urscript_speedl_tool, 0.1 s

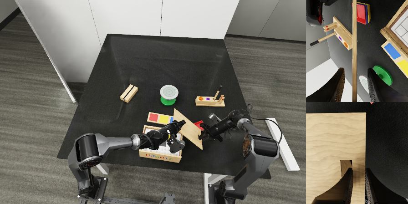R 288 909 387, -60 78 -15, 78 54 -31, 16. L 144 801 405, 56 59 58, -64 75 -14, 29. Camera 999, 2 82 57, 100 -2 0

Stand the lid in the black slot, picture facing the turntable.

speedl(in_tool([0.000, 0.000, 0.000, 0.00, 0.00, 0.00]), a=5) # right
rq_move(255) # right
speedl(in_tool([0.006, -0.002, -0.003, -0.07, -0.04, -0.03]), a=5) # left
rq_move(183) # left
